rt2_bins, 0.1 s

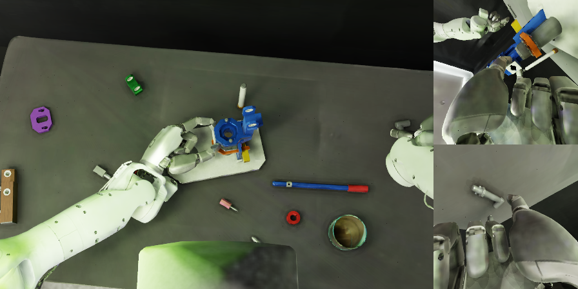R 502 -453 52, 22 5 -97, -22 98 0, 56, tips -57 -57 202, -55 -125 201, -29 -73 101, -9 -77 96, 10 -85 87. L 469 4 111, 17 -95 -26, 98 18 0, 24, tips -44 80 195, -44 113 194, -23 80 98, -2 81 92, 15 86 84. Camera 175 2 1053, 28 0 -96, 0 -100 0

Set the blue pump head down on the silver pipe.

0 128 128 128 128 128 128 105 128 128 128 128 128 128 128 128 128 128 128 128 128 128 128 128 128 127 128 130 128 157 126 125 129 127 130 129 128 128 128 128 128 128 128 128 128
